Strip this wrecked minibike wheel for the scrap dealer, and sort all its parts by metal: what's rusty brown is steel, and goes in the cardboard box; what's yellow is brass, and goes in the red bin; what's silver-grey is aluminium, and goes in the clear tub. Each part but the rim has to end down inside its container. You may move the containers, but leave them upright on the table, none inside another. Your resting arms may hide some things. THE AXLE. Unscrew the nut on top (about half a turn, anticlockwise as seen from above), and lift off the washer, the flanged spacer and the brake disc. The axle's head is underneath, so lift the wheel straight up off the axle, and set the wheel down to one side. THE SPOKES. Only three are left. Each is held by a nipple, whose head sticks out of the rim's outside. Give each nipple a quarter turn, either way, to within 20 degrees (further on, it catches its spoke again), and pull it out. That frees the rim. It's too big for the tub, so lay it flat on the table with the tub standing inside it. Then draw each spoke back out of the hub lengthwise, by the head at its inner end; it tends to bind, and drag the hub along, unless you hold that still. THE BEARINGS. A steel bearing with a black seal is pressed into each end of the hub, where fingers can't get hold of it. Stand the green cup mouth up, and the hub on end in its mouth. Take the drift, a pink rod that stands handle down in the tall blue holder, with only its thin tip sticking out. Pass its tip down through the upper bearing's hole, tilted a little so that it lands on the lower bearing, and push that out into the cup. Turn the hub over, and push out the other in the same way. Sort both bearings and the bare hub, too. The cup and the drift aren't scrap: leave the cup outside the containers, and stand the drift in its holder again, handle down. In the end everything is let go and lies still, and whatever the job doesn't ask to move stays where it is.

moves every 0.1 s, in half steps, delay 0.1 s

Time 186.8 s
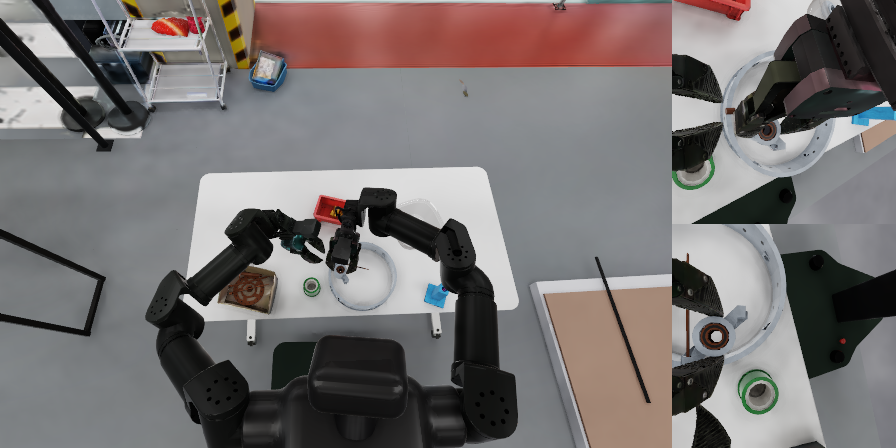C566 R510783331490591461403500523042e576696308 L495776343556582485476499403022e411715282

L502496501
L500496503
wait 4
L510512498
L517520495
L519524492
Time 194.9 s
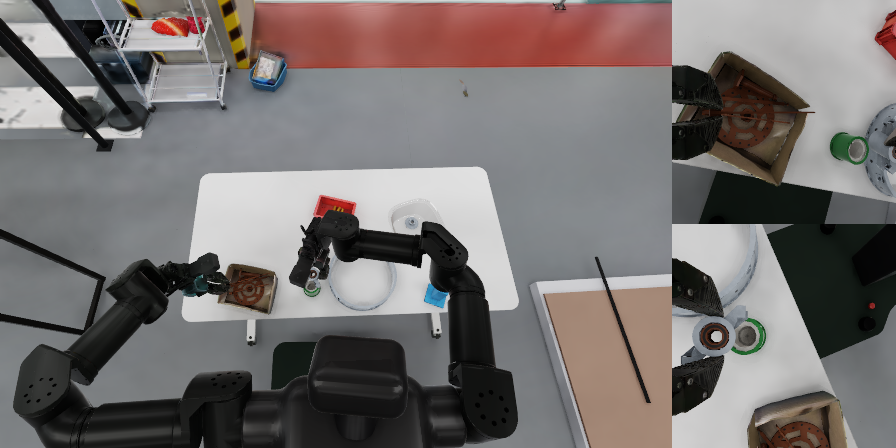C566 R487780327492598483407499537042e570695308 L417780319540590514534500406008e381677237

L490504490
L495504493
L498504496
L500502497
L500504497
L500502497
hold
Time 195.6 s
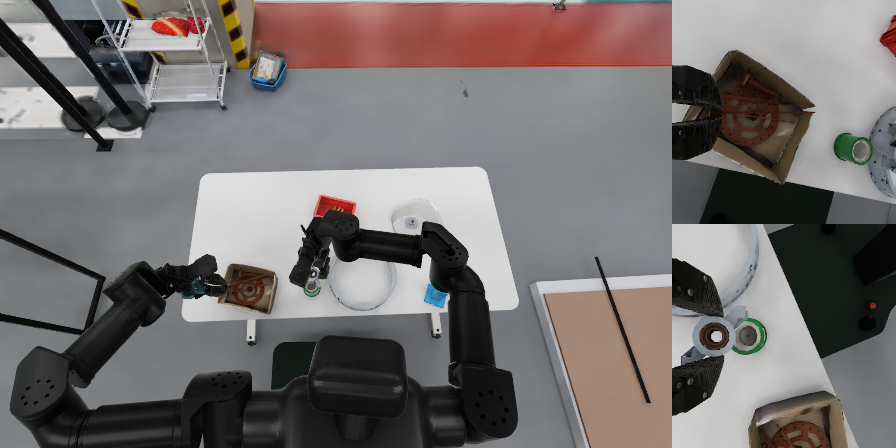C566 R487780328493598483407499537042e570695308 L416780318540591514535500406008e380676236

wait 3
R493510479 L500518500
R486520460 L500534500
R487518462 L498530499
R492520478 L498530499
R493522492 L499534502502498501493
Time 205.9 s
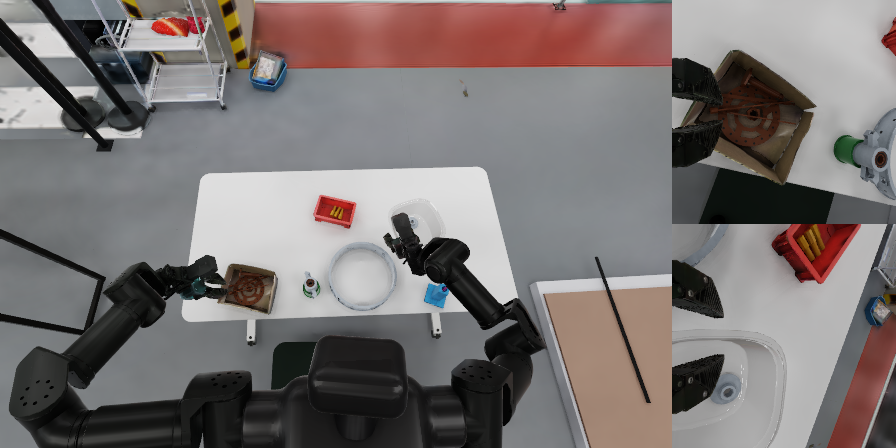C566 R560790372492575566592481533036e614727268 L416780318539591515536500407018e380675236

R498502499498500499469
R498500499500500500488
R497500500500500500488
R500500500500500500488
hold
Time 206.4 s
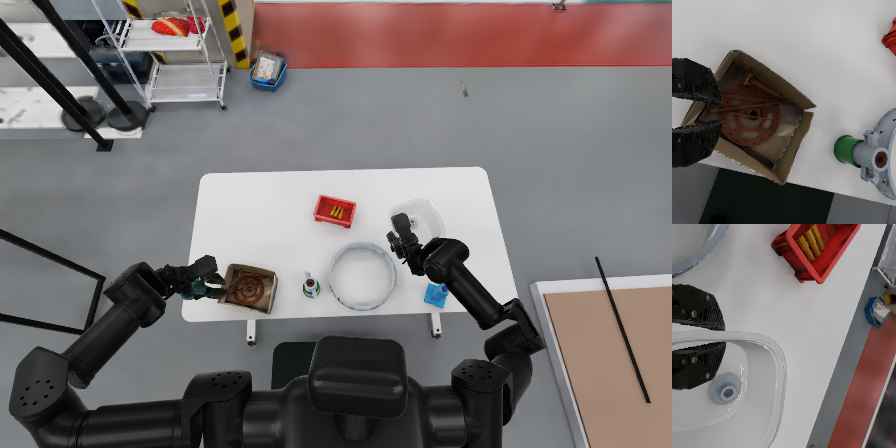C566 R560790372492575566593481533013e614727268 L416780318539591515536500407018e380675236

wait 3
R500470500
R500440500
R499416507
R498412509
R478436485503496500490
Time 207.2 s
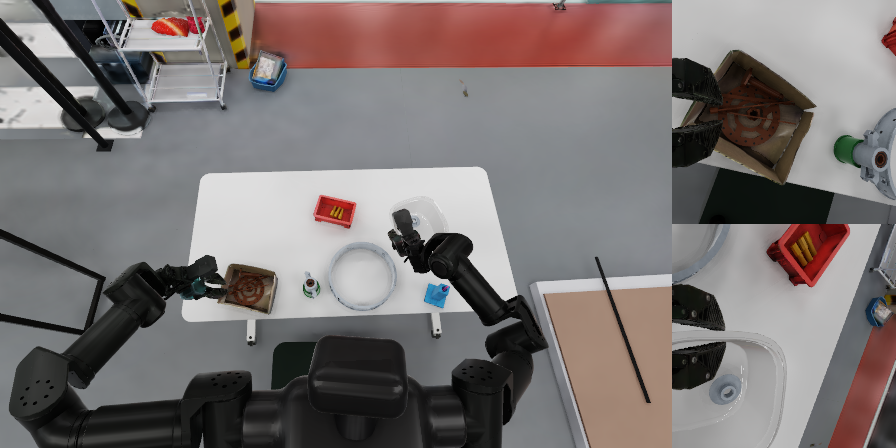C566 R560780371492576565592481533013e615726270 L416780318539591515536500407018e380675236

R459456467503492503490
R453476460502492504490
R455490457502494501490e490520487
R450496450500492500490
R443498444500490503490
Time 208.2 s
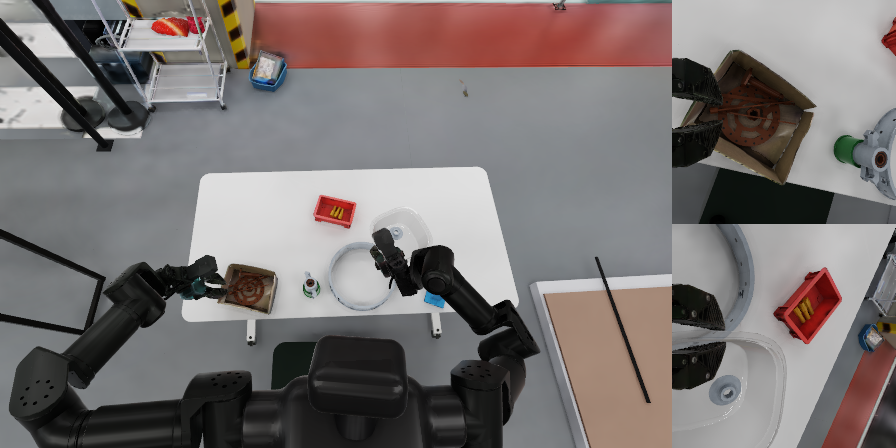C566 R540773351485575564588480543013e611731266 L416780318539591515536500407018e380675236

R463502463499494502490e498504496
R458498456500494500490e494506498
R446498446502490501490
R464496468500494503490
R466500465500496503490
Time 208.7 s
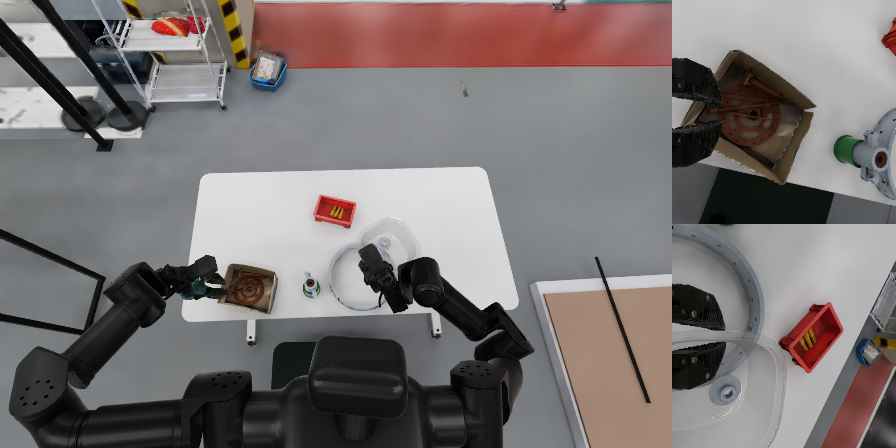C566 R530773340481575563585481549013e609733265 L416780318539591515536500407018e380675236

R457498458502494501490
R446502446499492502490
R465500464
R471498472502496501490
R473498473502496501490
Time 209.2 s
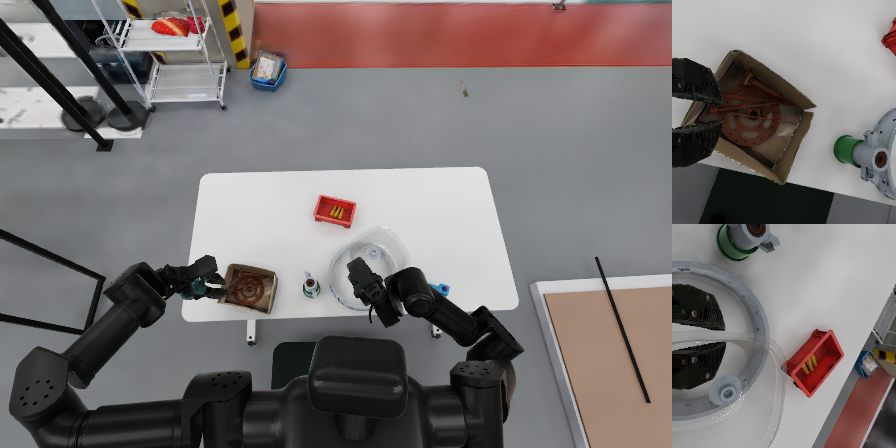C566 R522774331478575562583481552013e605737263 L416780318539591515536500407018e380675236

R471500472499494502490
R476498478e496500505
R483496483
R486496489502498501490
R488496490
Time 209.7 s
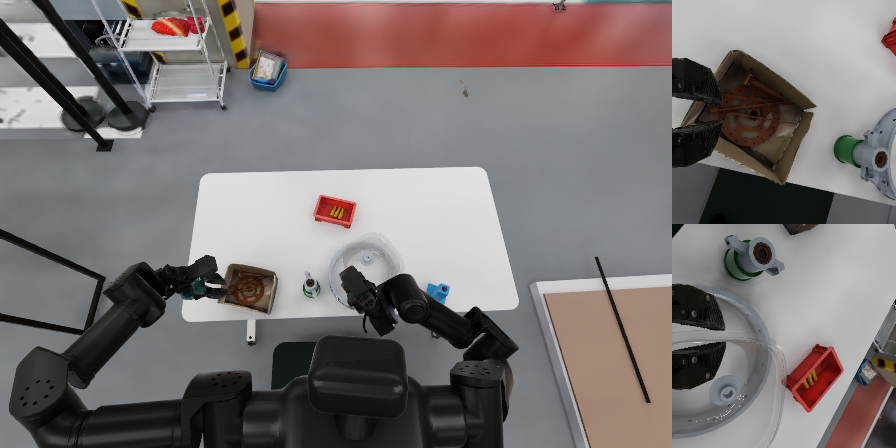C566 R516774325476575561581481555013e603738263 L416780318539591515536500407018e380675236

R488496490
R486498489502498501490
R486498489
R491498492
R495496496
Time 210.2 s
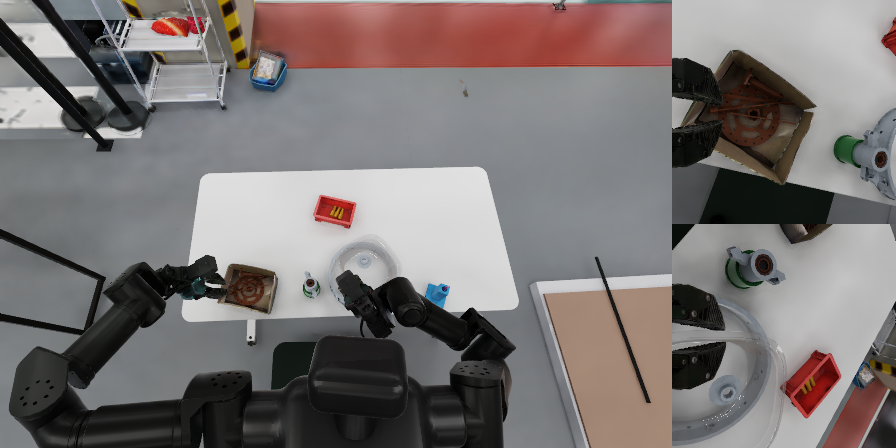C566 R514774323476575561581480556013e602739263 L416780318539591515536500407018e380675236

R499496502
R497496500
hold
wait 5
R500526500
R500548500
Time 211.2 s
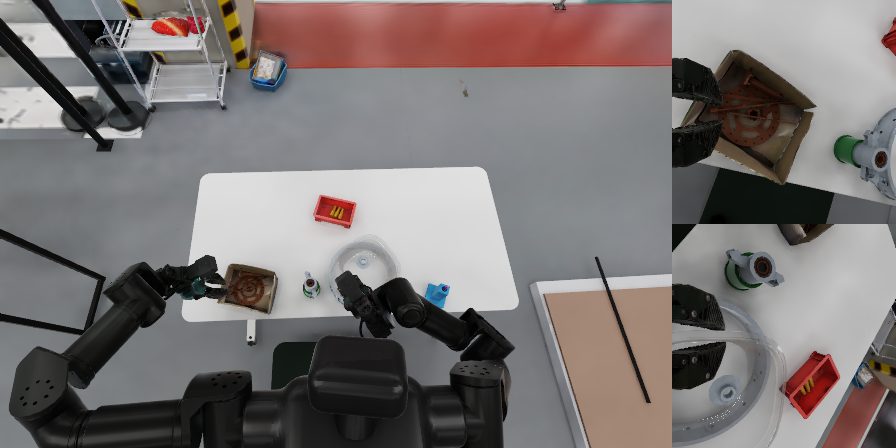C566 R513774323475574562581481556013e602739262 L416780318539591515536500407018e380675236

R504548495
R505540497
R503536500
R504536498
R503530497
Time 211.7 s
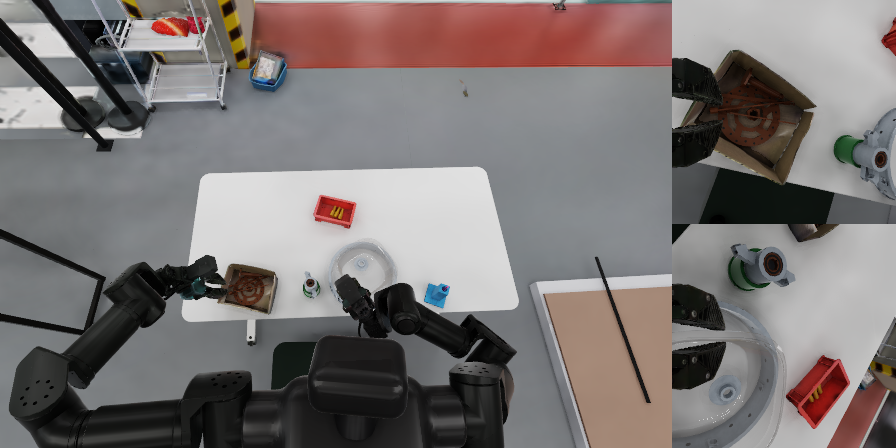C566 R513783323475574562581481556013e603740259 L416780318539591515536500407018e380675236

R504524498
R504520498
R506518499
R506518499
R506520499
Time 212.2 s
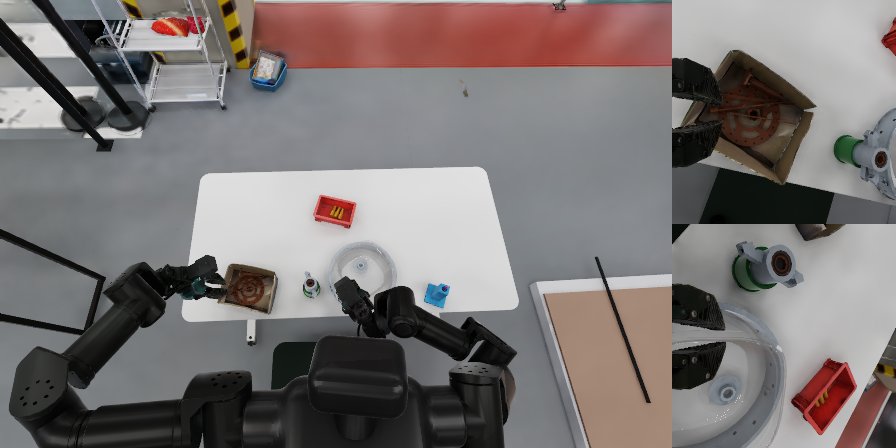C566 R513788322475574562581481556013e603740257 L416780318539591515536500407018e380675236

R504518498
R504512498498500499522
R504506501498500499522
R504504501498500499519
R504504501501500498509e497504495
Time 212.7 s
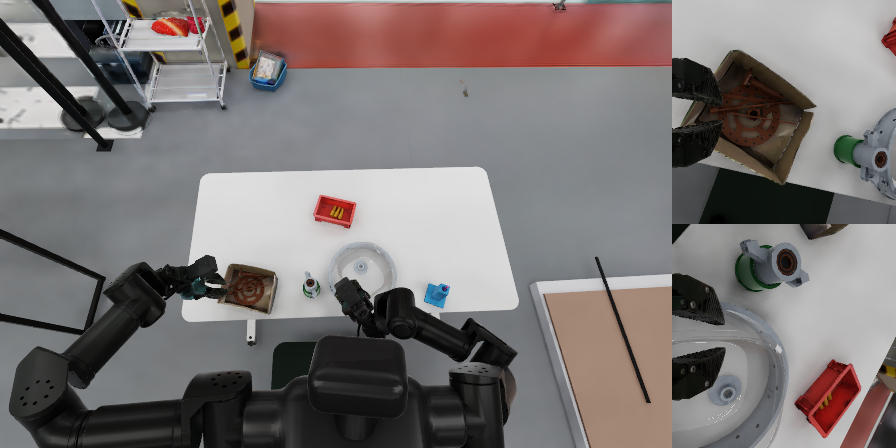C566 R513790322475575561581481556028e604740257 L416780318539591515536500407018e380675236

R503502503e498504493
hold
hold
hold
hold
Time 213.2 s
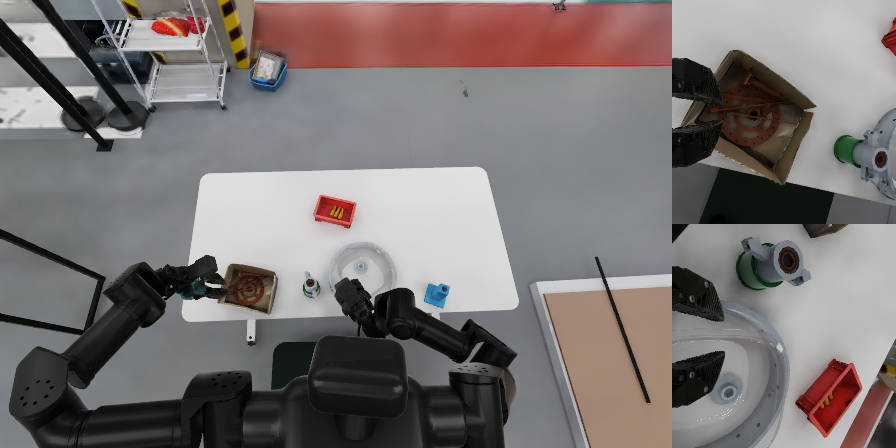C566 R513790322475575562581481556034e604741256 L416780318539591515536500407018e380675236

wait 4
R503468500
R503436500
R518420519504510514500
R539420534510520523500
R562436534510526526500
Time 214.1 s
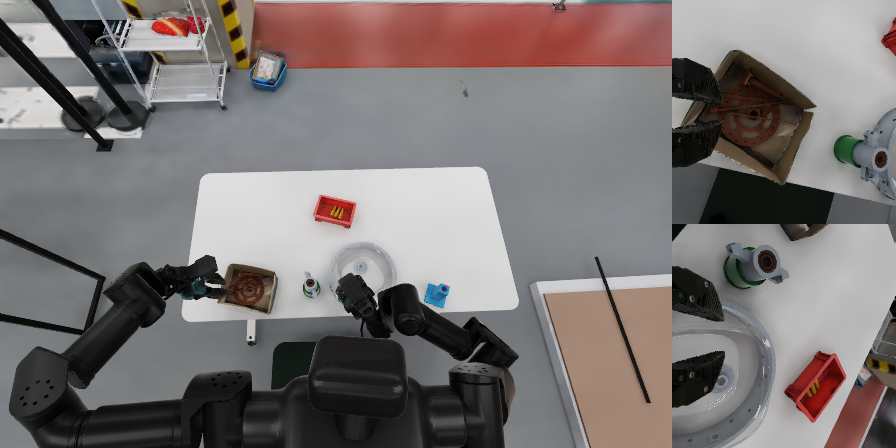C566 R516778324474572564584485552034e605740256 L416780318539591515536500407018e380675236

R562444532509528527500e552480439
R568448534510528526495e546480437
R565446534509528527495
R572450529510528526494
R575454524513528526500
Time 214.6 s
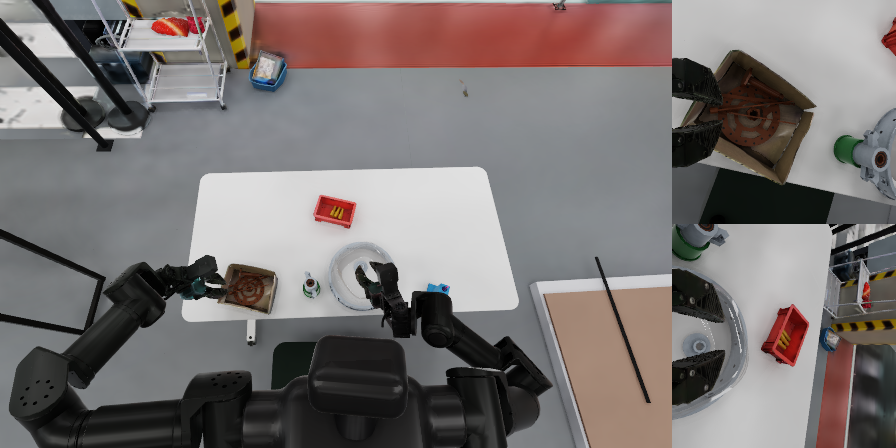C566 R530762333474559577596504529030e618734242 L416780318539591515536500407018e380675236

R578470511515524520495
R578484498514520514500
R569494491511518512500
R568506483512514507500
R568514475515512504500
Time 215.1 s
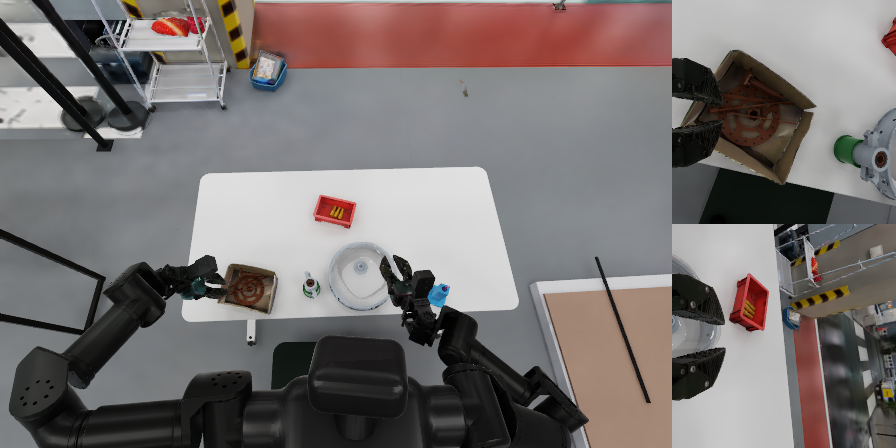C566 R548754336481542589598518512026e627724224 L416780318539591515536500407018e380675236

R573526469514512501500
R551522474508508499500
R547530471507506495500
R553526468514506496500e491476444
R562540460512506494500e483478435
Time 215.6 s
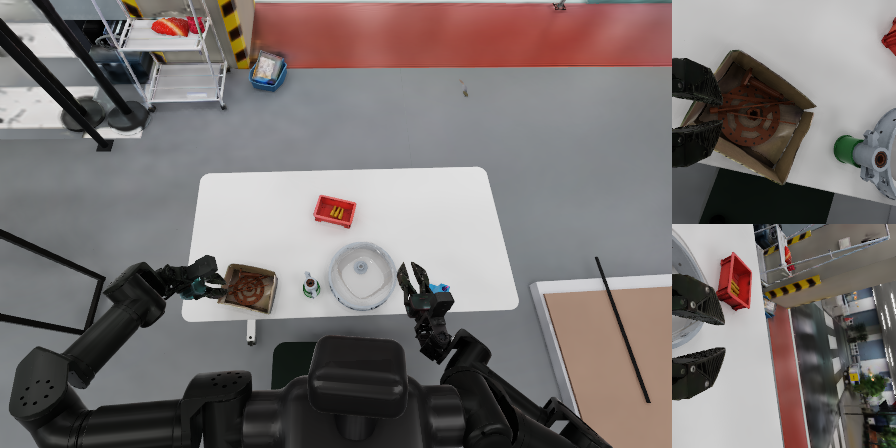C566 R564757330488528595598517508026e629714209 L416780318539591515536500407018e380675236

R548532469505506497500
R545530469507504495500
R550528466513504493500
R559546458512506492500
R541534468508504493500
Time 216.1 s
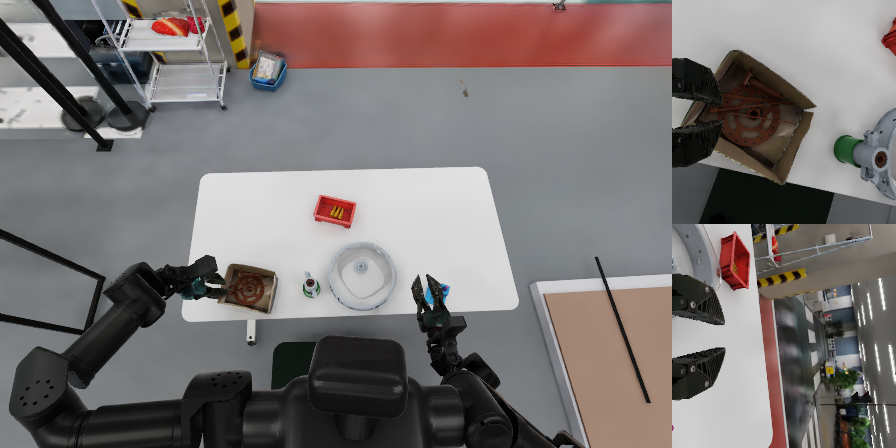C566 R575762323492519598599512506026e625712199 L416780318539591515536500407018e380675236

R541532468508504493500
R549530465513504493500
R554544458511504493500
R539532470507504495500
R533522478508502493500e473516483
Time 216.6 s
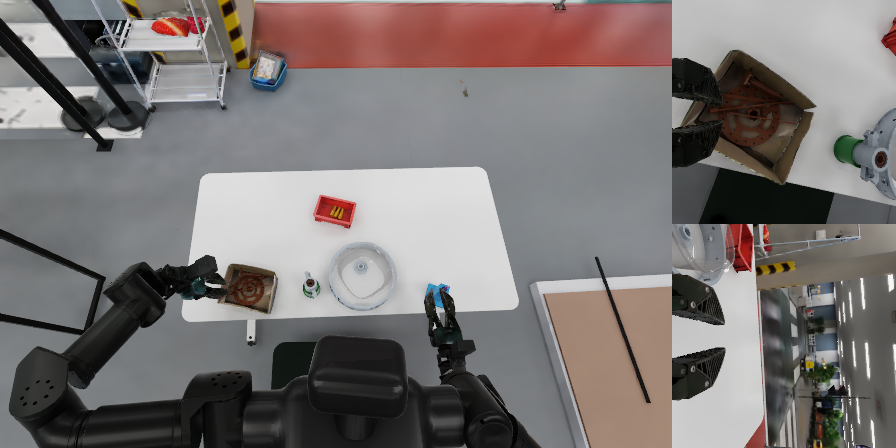C566 R587771313496509600600505503026e619714192 L416780318539591515536500407018e380675236

R531516481509502495500e473520486
R535520482507504495500
R523514488505502497500
R519512489505502497500
R515510491
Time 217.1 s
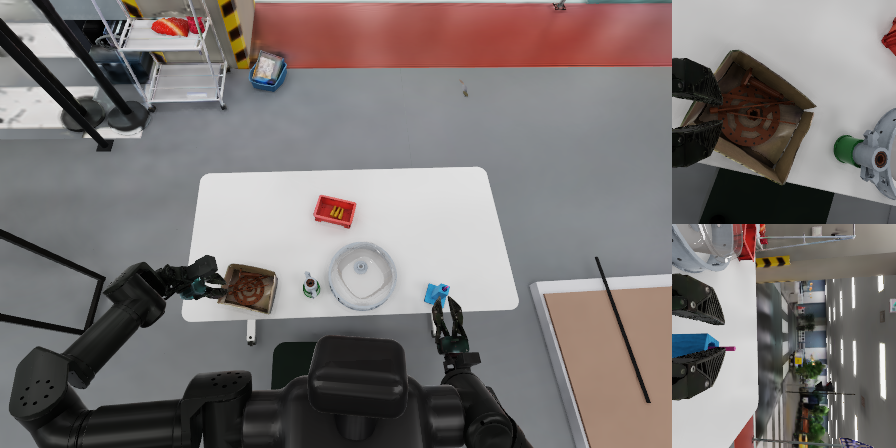C566 R593774309497503600600502503026e615717190 L416780318539591515536500407018e380675236

R513508493504500498500
R511506493
R511508493503502500500
R511508493504502498500
R508506496
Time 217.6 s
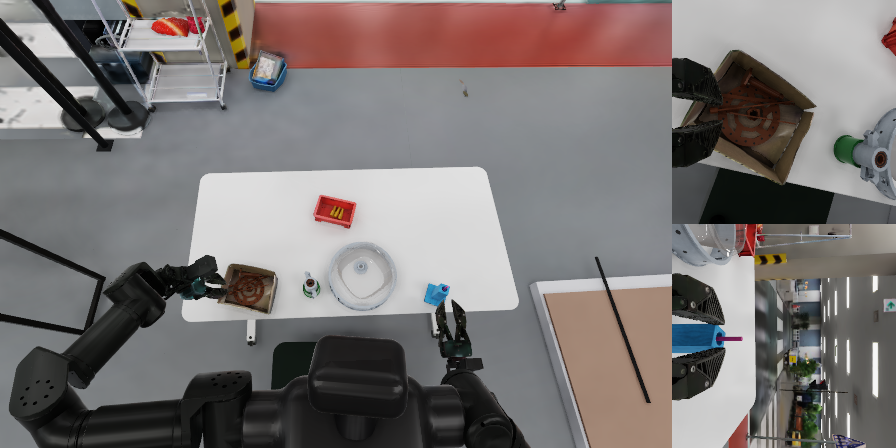C566 R596775307498500600600500502026e613719190 L416780318539591515536500407018e380675236

R504502501
hold
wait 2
R499498517
R499500533
R500498526
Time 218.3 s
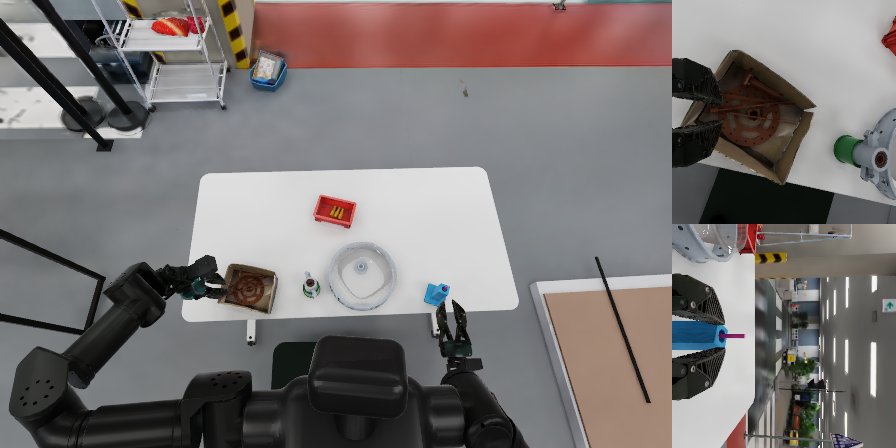C566 R596776308498500600600500502026e612720191 L416780318539591515536500407018e380675236

R498496522
R497500523
R499498527
R500498516
R498498512
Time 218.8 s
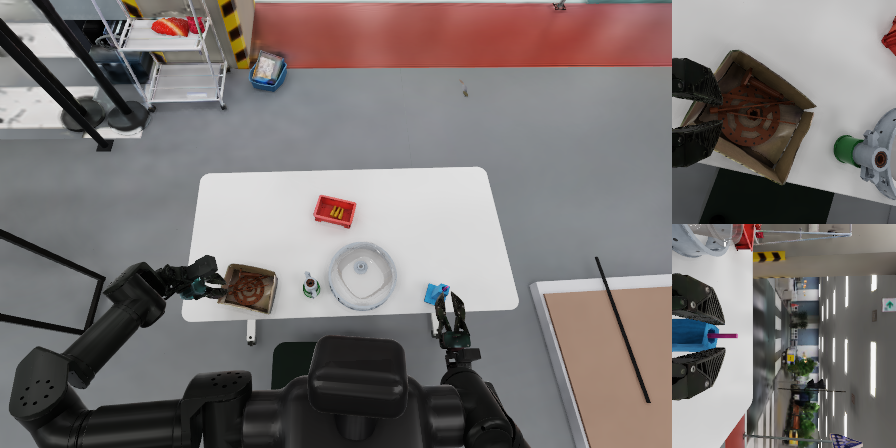C566 R596776314499499600600500501026e613723194 L416780318539591515536500407018e380675236

R499500514
R499498517
R499498517
R497498516
R498498512
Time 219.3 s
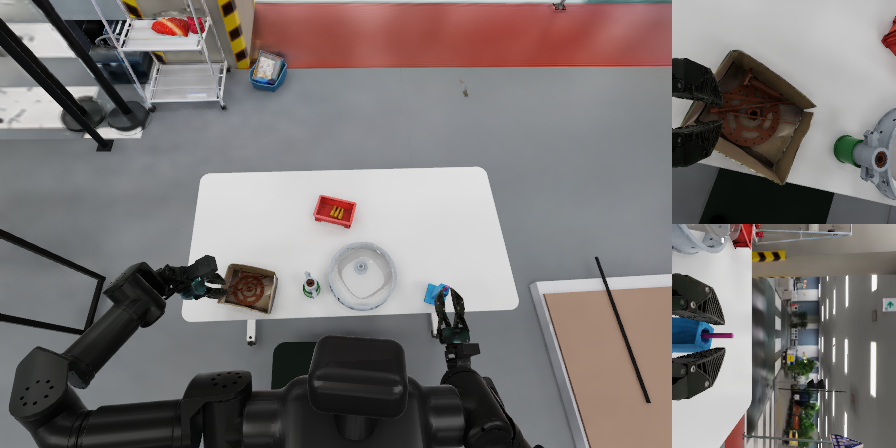C566 R596776317499500600600500501026e613724195 L416780318539591515536500407018e380675236

R499500504500500500475
R499500502500500500475
R499500502500500500483
R499500502500500500495
R499500502500500500495
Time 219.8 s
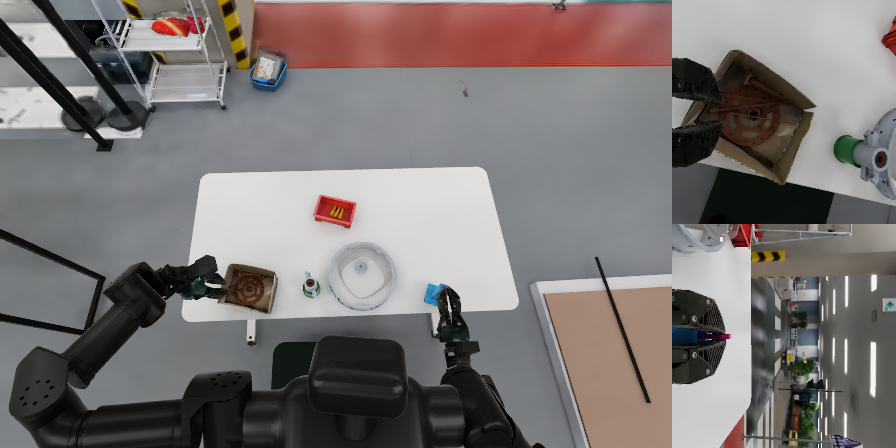C566 R596776318499499600600500501006e614723195 L416780318539591515536500407018e380675236

R500500500500500500495
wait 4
R500466500 L531474519501484493500
R500434500 L560448538503470487500
R501414498 L575430550504466485507
R500416497 L574430549504466485507
R500418497 L578428553505466484509
R500418497e519438479 L578428550504466485505
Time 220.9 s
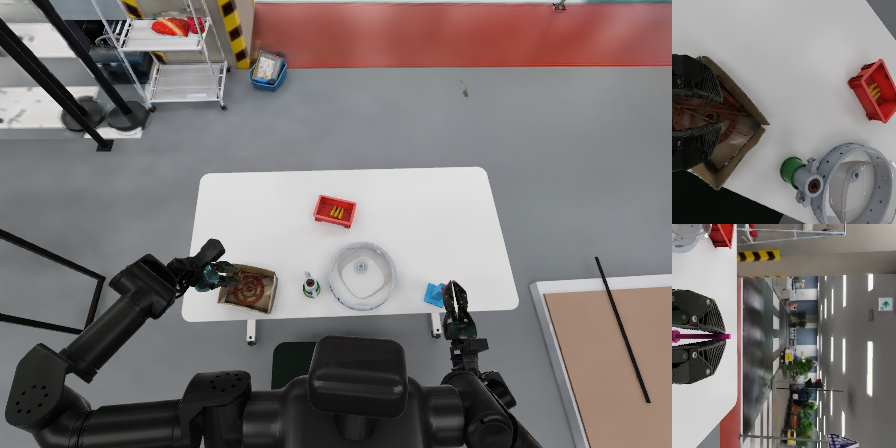C566 R596757319499499600600500501006e621711193 L432766328543585529563494423025e381677238

R483422502501498493495e509450479 L585428550504466488507
R468424505503496487495 L592428548503468490506
R448442510505494484495 L588440537499478494507
R440462514506494479495 L577452528496486499505
R436470516506494479495 L571460526496488502500
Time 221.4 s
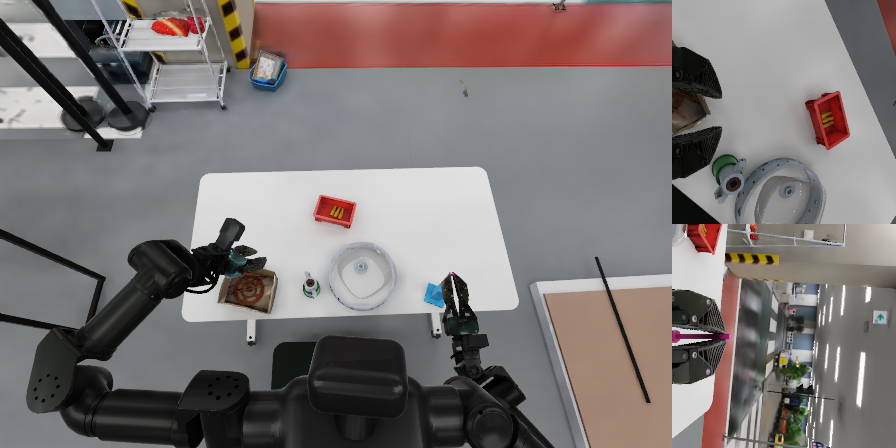C566 R588742320496498600599489504006e624703191 L449753337539584539580491441033e383684248

R457476512506494487495 L552470518498492499500
R456476511504494485495e493516502 L553480507493498505500
R445476515505494478495e492522504 L557490502487500513500
R434462519509494479495 L584484503484504513500
R461476510506496489495 L549490506492502509500
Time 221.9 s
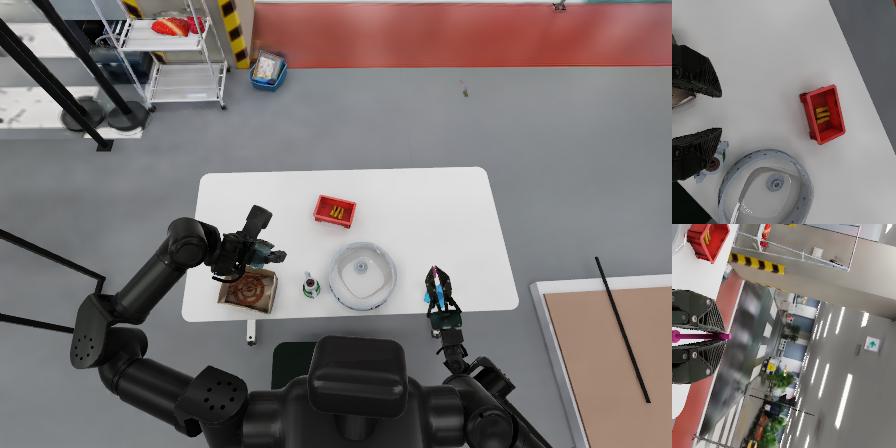C566 R573736324489494599595469508006e624707193 L466748339529590533584493447035e392692269

R457478509504496488495 L542496498491508511500
R443480513503494480495 L542504493486508517500
R429468518508492478495 L560502489483510517500
R429476518508492478495 L557502492485510519500
R427482518508492478495e485552532 L557502492484510520500
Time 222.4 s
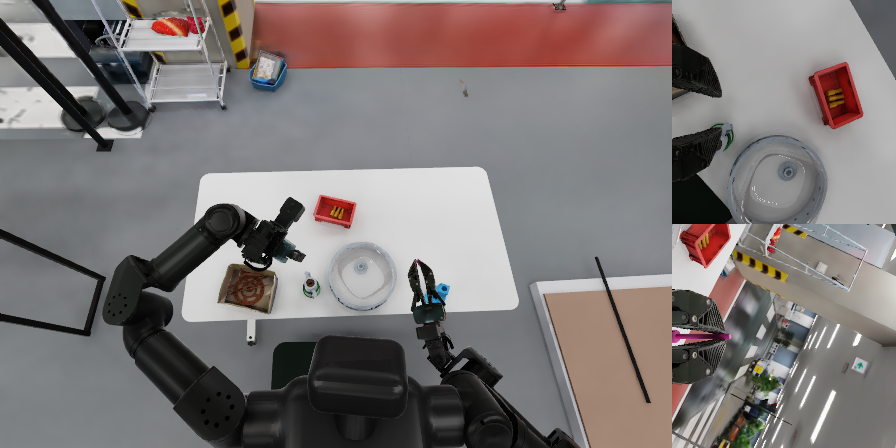C566 R561732327484493599589455511006e624713198 L476748337520595522581496442035e403689285

R431484516508492478495e479552529 L553504491484510520500e571440565
R435490517508494481495 L530502498493506512500e541448535
R429496518508494478495 L505498504
R432500517506494479495 L497500503
R432506517506492479495
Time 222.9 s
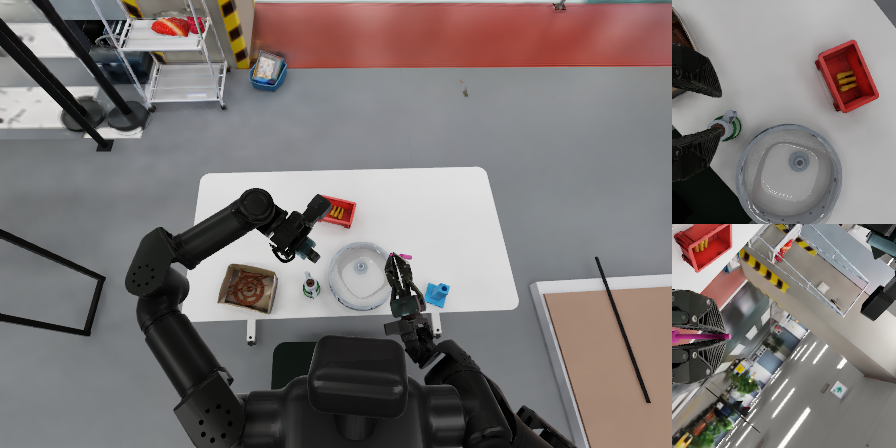C566 R544731331477492597576436513006e619726207 L484748336511598514578500438035e413680295

R429516518508492478495 Le500482500
R431518516506494479495e457550532 Le500480500
R433524516506494479495e453546529 L496498502
R435530517506494479495
R434536519505494478495
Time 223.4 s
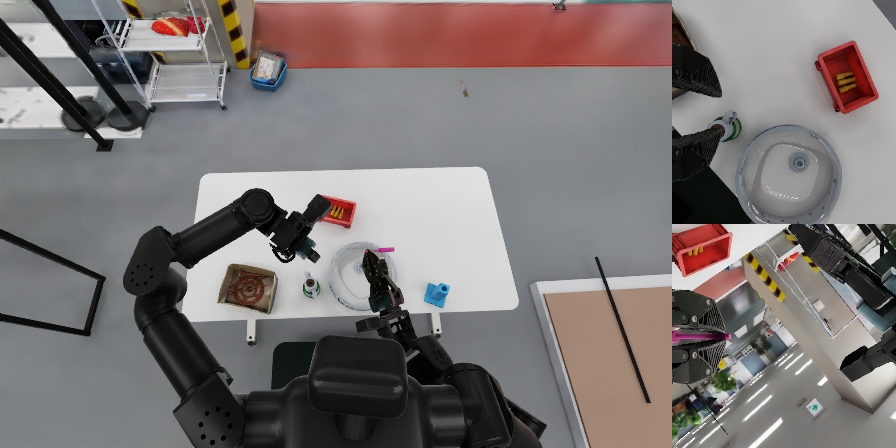C566 R526736336469492595559420512006e610738217 L484748336511598514578500438035e413678295

R458520510503496487495
R460522509502496488495
R450534514504494483495
R439542515506494479495
R463526511503496487495
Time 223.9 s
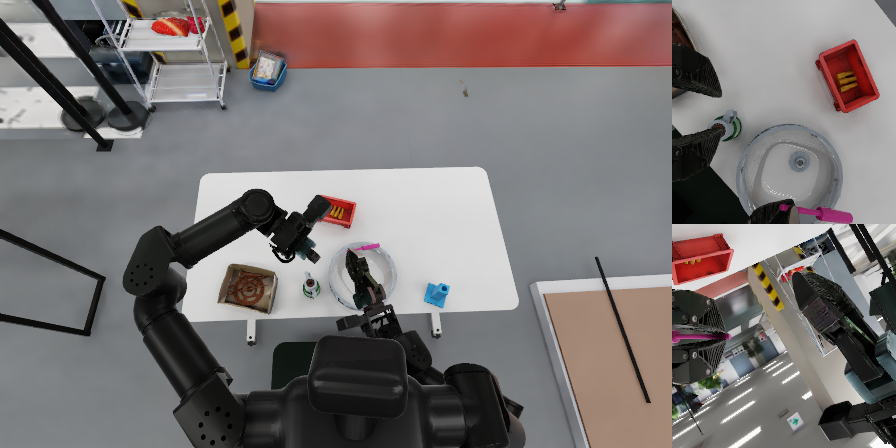C566 R515743338464493593547412512006e603744223 L484748336511598514578500438035e413678295

R461528510502496488495
R450534514504496483495
R439544515505494478495 Le500488500
R463524508504496488495 Le500486500
R467524509503496490495e471512510
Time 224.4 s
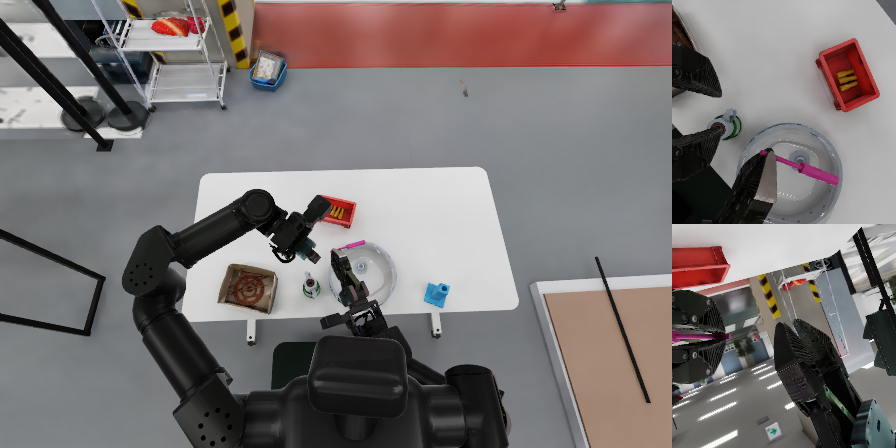C566 R503751341459496591533406511006e596748230 L484749336511598514578500438035e413677295

R460528512503496487495e467512512
R459532513503498487495
R466524511504498488495
R471520507503498490495
R486510504
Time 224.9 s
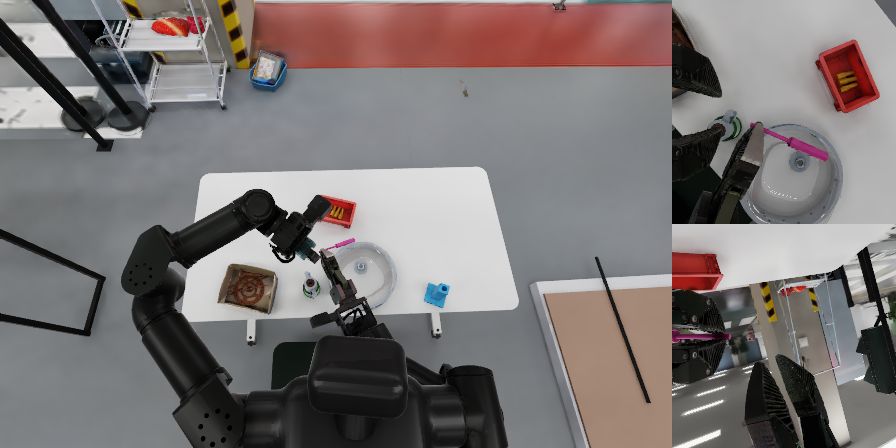C566 R494757343456498590523403508006e589750234 L484749336511598514578500438035e413676295

R488508503501498493495
R488510506503498490495
R486510504504498488495
R486510504503500490495
R486510504503500490495
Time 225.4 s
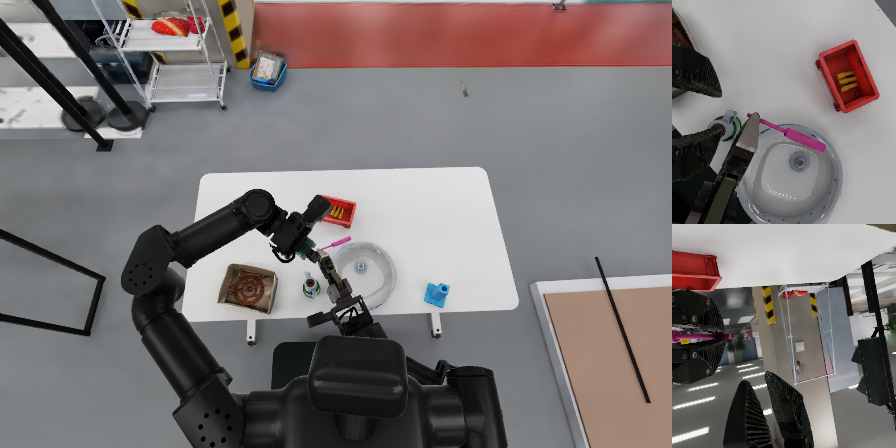C566 R491760344455499589514401506006e587751236 L484748336511598514578500438035e413676295

R486510504505498491495
R489508504503498493495
R493504502516500467495
R497500500529500441495 Le502488501
R497502500534500432495 Le502488501
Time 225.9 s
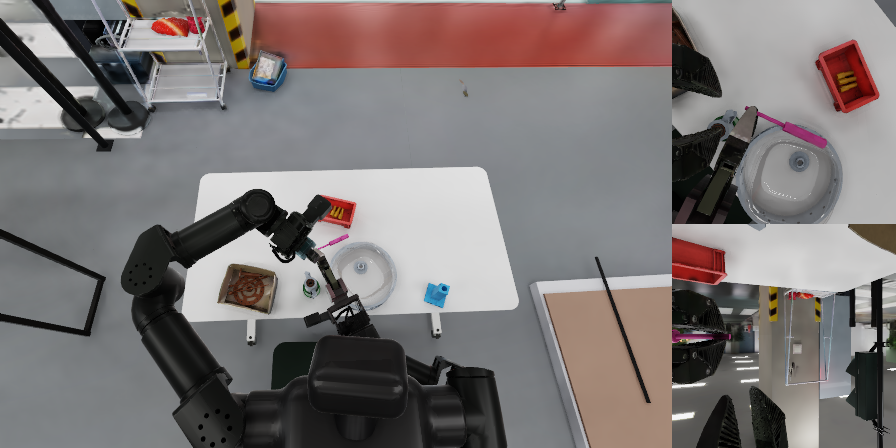C566 R489761345455500589494400497006e586751240 L484749336511598514578500438035e413676295

R499502502535500433495
R497502500534500435495
R502504501534500432495
R500502503534500432495
R502502504534500432495
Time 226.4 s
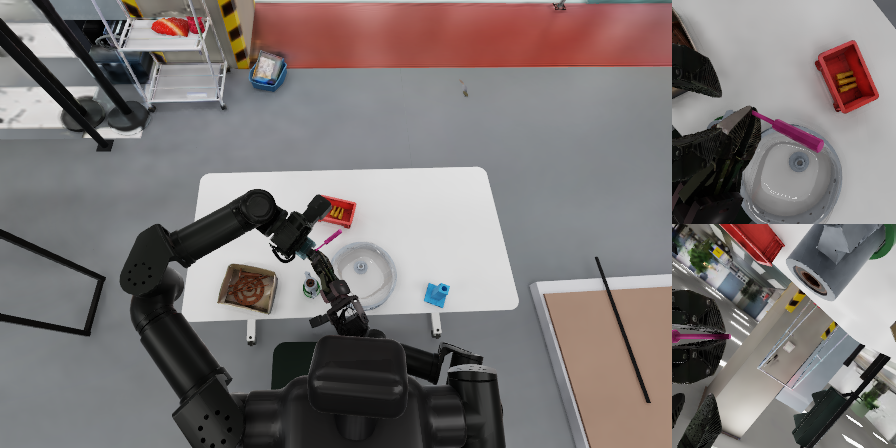C566 R489761344455500589439427469006e590748249 L484748336511598514578500438035e413675295

R500500503534500432495
R502498504535500433495
R500494503535498433495
R500496503535500433495
R500492503522500463495
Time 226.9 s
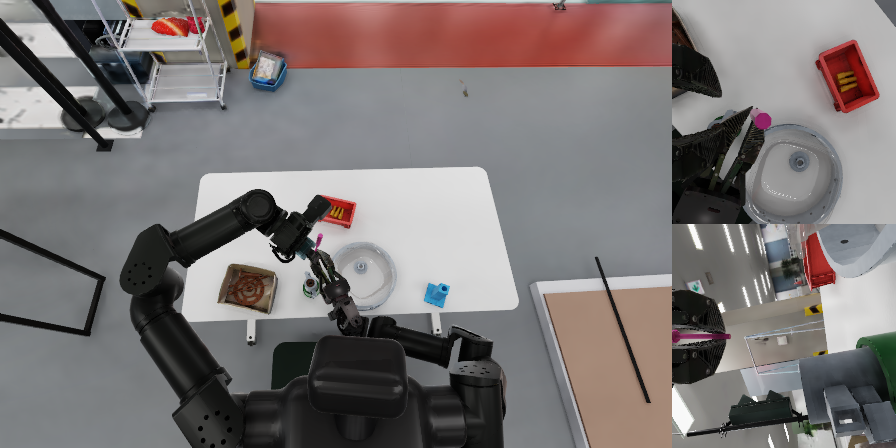C566 R489762344455500589411496455006e596743259 L484748336511598514578500438035e413675295

R499494502505500491495
hold
hold
hold
hold
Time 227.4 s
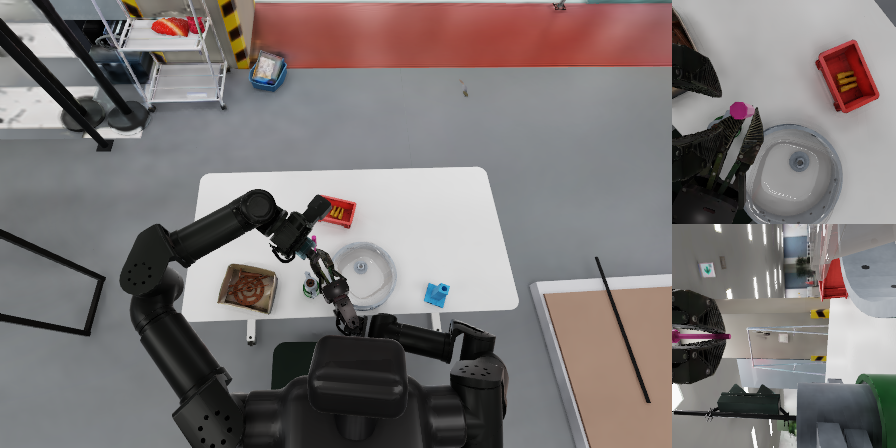C566 R489761345455500589411500455006e598742261 L484748336511598514578500438035e414675295

L508500512
L517500521
L518498522
L510498513
L508498512
L510500513
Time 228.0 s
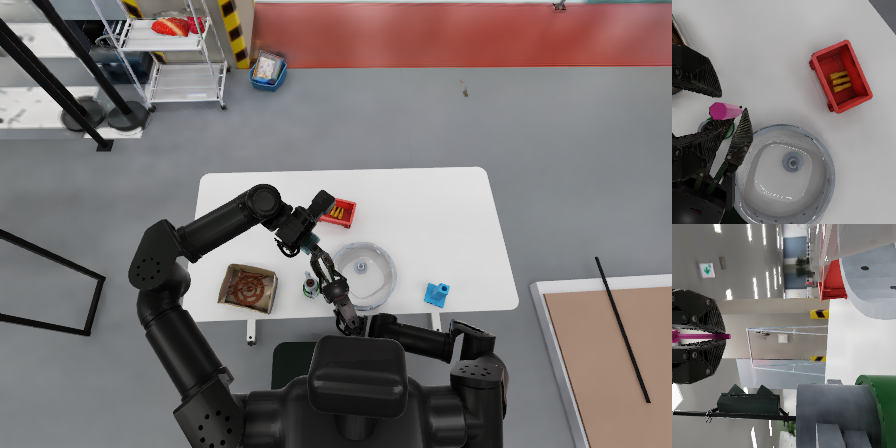C566 R489761345455500589411500455006e598742261 L487748340511598514578500438035e417675297

L512500514
L510500513
L510500510
L510500510e515488507
L506500505498500499465e509488505
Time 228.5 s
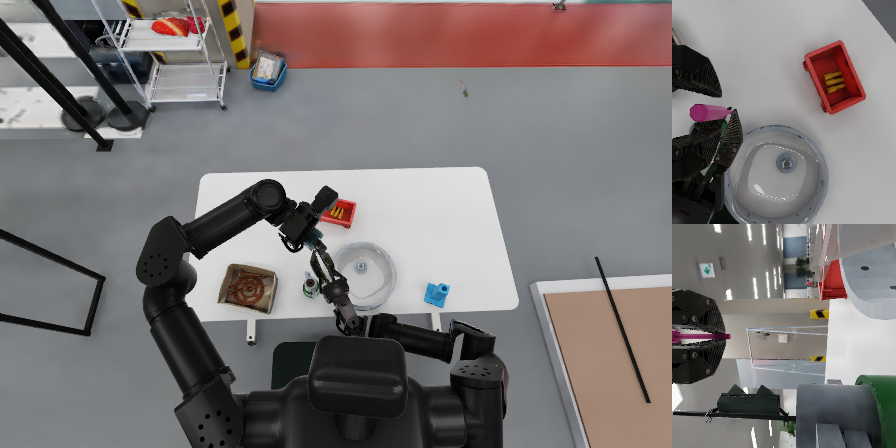C566 R489761345455500589411500455006e598742261 L489749343511598514578500438035e420674299

L501498506500498500465
L499500502500498500474
L501500498500500500487
L501500498500500500487
L501500498499500502487
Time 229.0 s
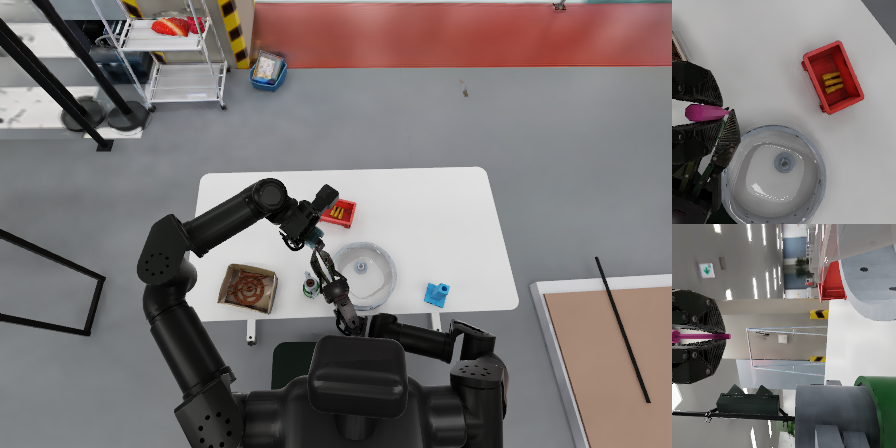C566 R489762345455500589411500455006e598742261 L489748343511598514579500438014e420673299

hold
hold
hold
hold
R500498500502498501519
R500498500500498500519
